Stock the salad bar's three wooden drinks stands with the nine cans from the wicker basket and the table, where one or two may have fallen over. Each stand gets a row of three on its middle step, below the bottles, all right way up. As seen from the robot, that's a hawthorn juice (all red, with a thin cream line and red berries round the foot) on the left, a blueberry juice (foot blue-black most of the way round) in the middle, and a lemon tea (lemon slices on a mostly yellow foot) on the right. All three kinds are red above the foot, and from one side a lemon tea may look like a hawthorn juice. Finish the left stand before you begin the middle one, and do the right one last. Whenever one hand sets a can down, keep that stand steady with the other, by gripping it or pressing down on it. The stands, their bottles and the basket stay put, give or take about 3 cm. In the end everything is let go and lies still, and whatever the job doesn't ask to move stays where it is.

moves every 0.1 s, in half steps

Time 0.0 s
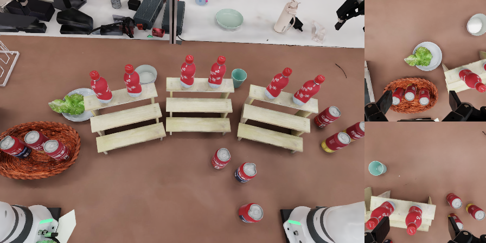C564 R648620395502600502600498494088e638568278 L385613385503600495600497498089e376567273

R485508495500500500460 L499514488
R468516489500500500460 L501530476
R441530480502498501460 L501552458502494501500
R428536473502498501460 L501566445504486502500
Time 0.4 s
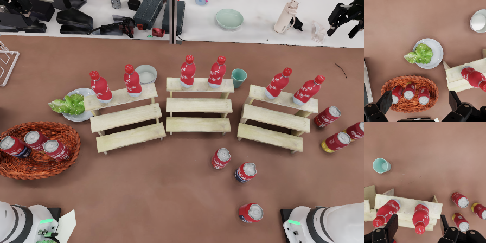C564 R639624392501600502600499495063e637567274 L385620379503600495600497501089e377566265

R410548466505494503460 L501584431507464508500
R399554466507488504460 L500594424511444514500
R391558459512482508460 L501596422511436519500
R393558460514476512460 L501590427513432520500
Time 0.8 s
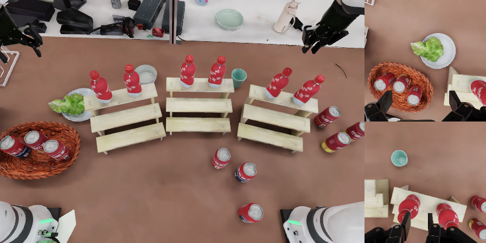C564 R617635384497600508600503507025e636565263 L385639363493600500590506543089e378564245

R394558461516472512470 L497588434513430520500
R392558462518470513479 L498590432512428521500
R388558465518468513488 L498592432512428521500
R391558464518468513500 L501592436512430521500
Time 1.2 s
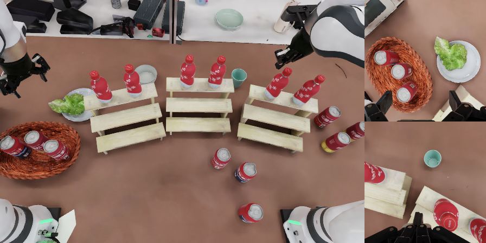C564 R593647376485597517595509531000e637564253 L386658348478598500553512584089e383566234

R392560466517468515500 L503594435514430522500
R391560468517468515500 L502594436514430522500
R393562469517468515500 L508594435514430522500
R390562470518468513500 L509592433513430520500
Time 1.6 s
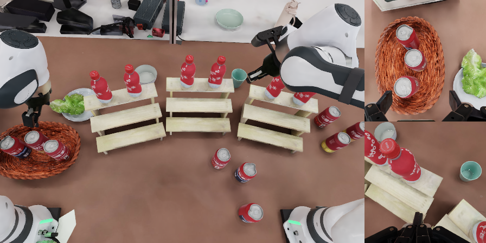C564 R573658370472593523585513552000e637563251 L387676336466594494507509599089e388567231

R391564473517468515500 L513590428511438519500
R391564473515470514500 L515588425510446516500
R392562475515470514500 L510578440508466511500
R390562475517468515500 L502570456504484504500
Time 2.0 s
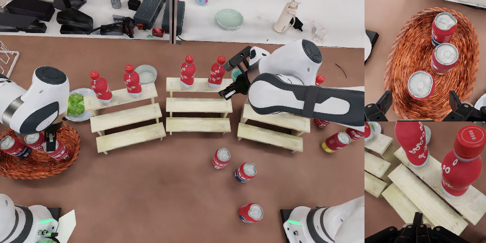C564 R550671364457587525568513572000e631564258 L389694320459590485468501595089e392567233

R389562472517468515500 L492554480502492501500
R389560472515468514500 L493542492
R386554473515468514500 L495520502
R388554474517468515500 L497506501
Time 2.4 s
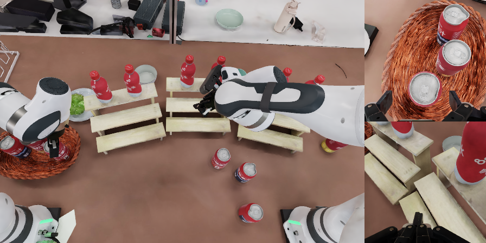C564 R523686355442578521544508589000e616569270 L388703317459590484465501594089e392566238

R388556469515470514500
R385556466513472513500
R389556467513476511500
R393558467511482510500
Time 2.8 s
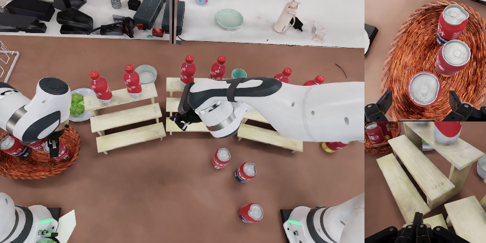C564 R500698347431571515524503597000e603578280 L388703317459590484465500594089e392566238

R407562472508490506500
R421564479505494503500
R453556492
R476548499
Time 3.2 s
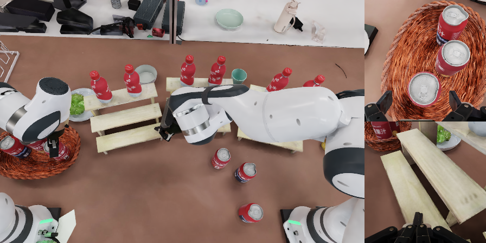C564 R487710342430570513519501598000e592587285 L388702318459590484465500594089e392567238

R494534504
R495526502
R497518501
R499514502
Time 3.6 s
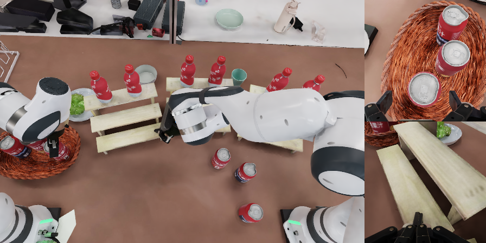C564 R486716342430570514520501598000e589591287 L388702318459590484465500594089e392567238

R499506502
hold
hold
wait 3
L496512500
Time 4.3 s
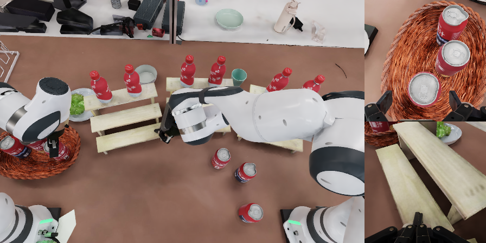C564 R486717343429569514520500598000e589591287 L388703317459590484465500594089e392566238

L491522500
L488536501
L487540503
L490538502
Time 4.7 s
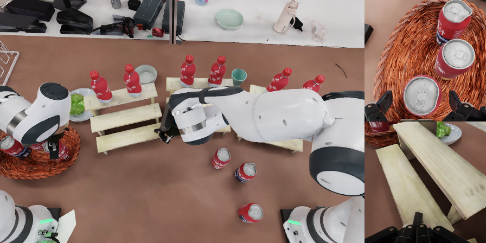C564 R486717343429569514520500598000e589591287 L385709317459590484465500594089e392566244

L491534500
L496524500
L496518498
L500508500
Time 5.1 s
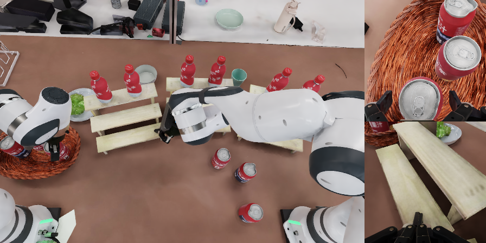C564 R486717343429569514520500598000e589591287 L384713317459590484465500594089e391565250

hold
hold
hold
L502502501500500500460
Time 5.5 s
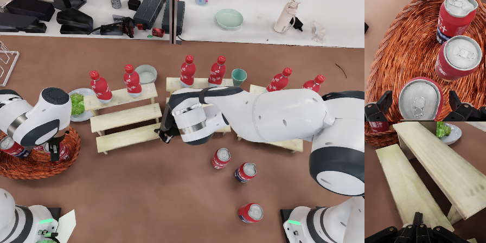C564 R486717343429569514520500598000e589591287 L384714317459590485465500594089e391565250

L502502501500500500460
L502502501500500500460
L500500500500500500460
L500498500500500500460
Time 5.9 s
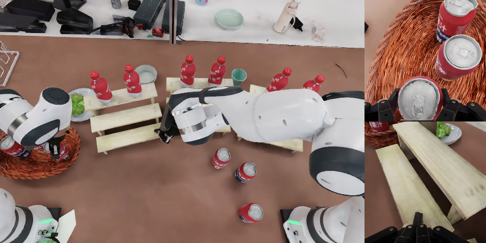C564 R486717343429569514520500598000e589591287 L384714317459590485465500594067e391565250

L500498500500500500460
L500482500500500500460
L500466500
R500502500 L504432502502510501490
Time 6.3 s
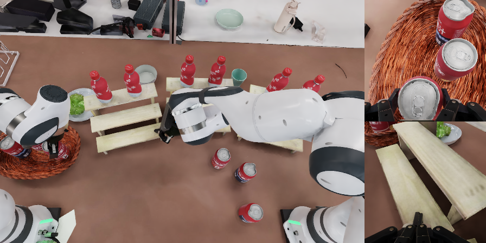C564 R486717343429569514520500598000e589592287 L384710318458590485466500594067e391566244

R500504500 L509414504503518504490
R499506502 L529406514504542506490
R499506502 L543412521503562508490
R498504499 L563424531501570507490
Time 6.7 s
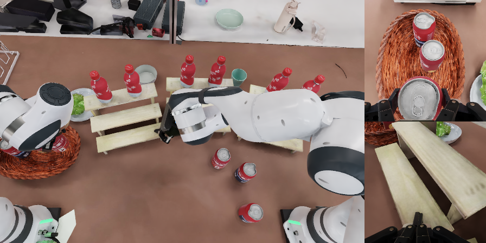C564 R486718343430570514520500598000e588592287 L390694321453588501496497600067e392570224

R498504499 L566432533498572508490
R500506500 L581450540497572505490
R500508500 L586458543496572503490
R503510499 L589468546495572497490
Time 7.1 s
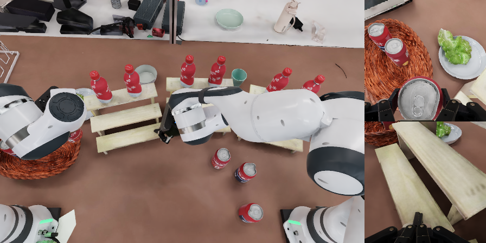C564 R486718343429569514520500598000e588592287 L408681330458586528555500583067e386571217

R503512499 L591470550493572496490
R503514499 L590478553492566494490
R503516499 L589482555493558492490
R503518499 L564498547496536494490
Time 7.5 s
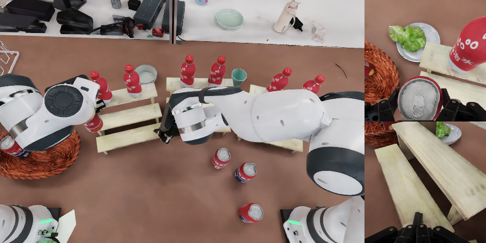C564 R485718343429569514520500598000e588592287 L427678341477589539586500550067e383568225

R504518497 L540514536499516497490
R504518497 L516526521
R504518497 L506526519
R504518497 L497514510
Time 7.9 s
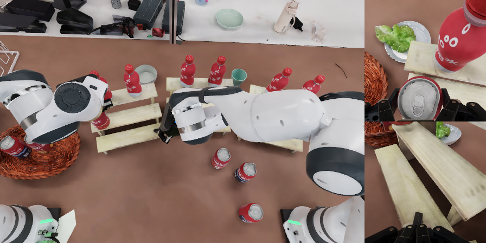C564 R485718343429569515520500598000e588592287 L430683345480590539589500546067e386566234

R504518497 L503502504
R504518496 L502494501
R504518496 L502494501
R506518496 L499494502
R504518496 L499494502
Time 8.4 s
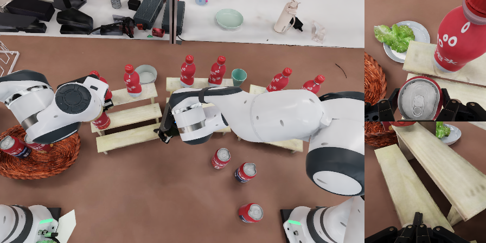C564 R485718343429569515520500598000e588592287 L430683345480590539589500546067e386566234

R504518496 L500496500
R506518496
R504518496
R504518496
R506518496
R506518496
R504518496
R504518496
R506518496
R506518496
R504518496
R504518496 L498508504
R506518496 L497516510
R506518496 L497520510
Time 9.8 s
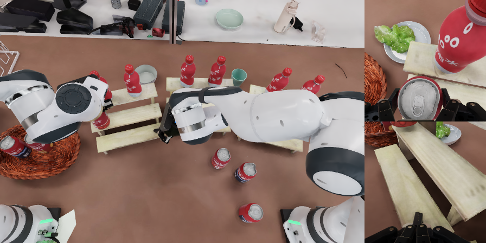C564 R485718343429569515520500598000e588592287 L430684346479590539589500546067e386566235

R504518496 L500518509
R506518496 L500510504
R506518496 L501508503
R504518496 L501506503
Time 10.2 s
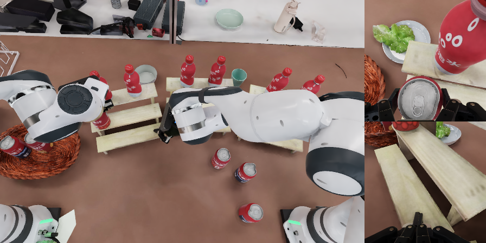C564 R485718343429569515520500598000e588592287 L430686347479590539589500546067e387566237

R504518496 L501504503
R506518496
R506518496
R506518496
R506518496
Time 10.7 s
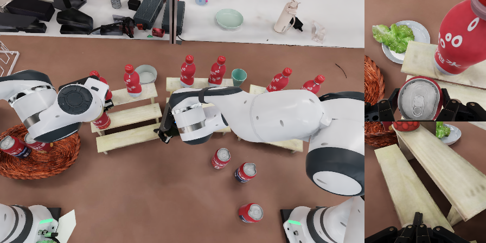C564 R485718343429569515520500598000e588592287 L430686347480590539589500546067e387566238

R506518496
R506518496
R506518496
R506518496
R506518496
R506518496
R506518496
R506518496 L501500498500500500521
R506518496 L501498498500500500521
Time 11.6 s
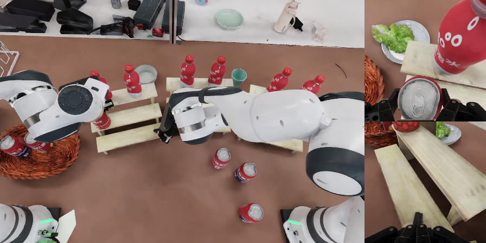C564 R485718343429569515520500598000e588592287 L430687347480590539589500546070e387566237

R506518496 L503482495500500500521
R506518496 L504468487500500500515
R506518496 L500448473498494499506
R506518496 L495438464496490498500
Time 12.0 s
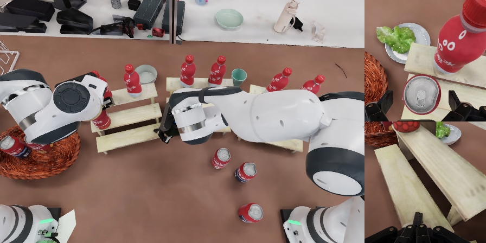C564 R485718343429569515520500598000e588592287 L430678344479589540587499549088e385567230

R506518496 L471446459496478498500
R506518496 L452462456496468498500
R506518496 L419484451495448497500
R506518496 L400494446496432494500
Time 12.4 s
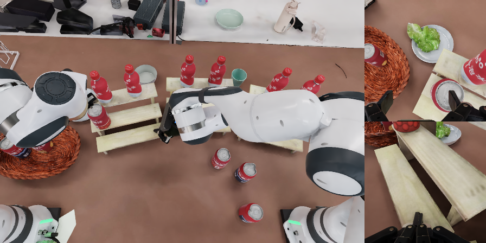C564 R485718343429569515520500598000e588592287 L420671337472590532572498569088e382570219

R506518496 L387506453496426494500
R506518496 L391516459496426494500
R506512496 L394530474496426494500
R506506496 L398540485497426492500
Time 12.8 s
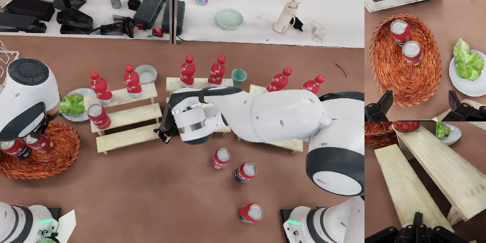C564 R485718343429569515520500598000e588592287 L396674329463592511522497597088e386573213

R506500496 L402552494497428492500
R506494496 L407558499497428492500
R504494496 L417568501500430491500
R502496496 L420574500498434490500
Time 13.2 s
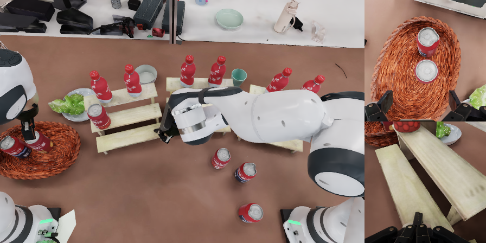C564 R486717343429569514520500598000e588592287 L374688327469594489461498592088e391568228

L444576497499456493500
L463574497499476497500
L486558493500492500500
L490544493
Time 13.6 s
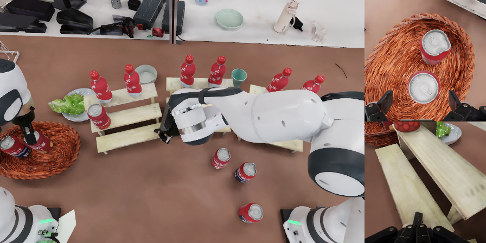C564 R486717343429569514520500598000e588592286 L367700327474595483447500584088e390565242

L496520498
L501508498
hold
hold
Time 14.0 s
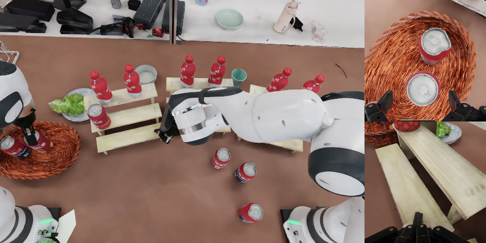C564 R486717343429569514520500598000e588592287 L366703327474595484447500585088e389565244

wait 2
L497510496
L495522497
L491534500
L491540500
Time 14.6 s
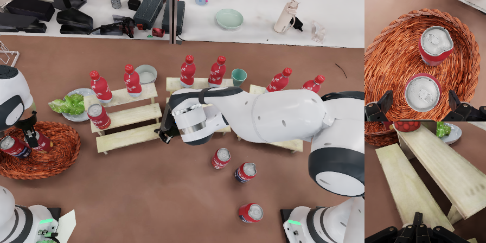C564 R486717343429569514520500598000e588592287 L365706326474595483447500585088e388565247

L493536501
L494532499
L496524500
L496518498
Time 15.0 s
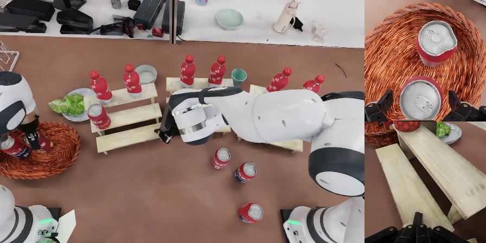C564 R486717343429569514520500598000e588592287 L364713326474595483447500585088e385565254

L498508499
hold
hold
hold
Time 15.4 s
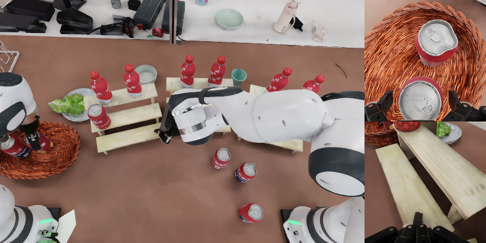C564 R486717343429569514520500598000e588592287 L364714326474595483447500585088e384565255

L500502500500500500460
L500502500500500500460
L500502500500498500460
L500500500500498500460
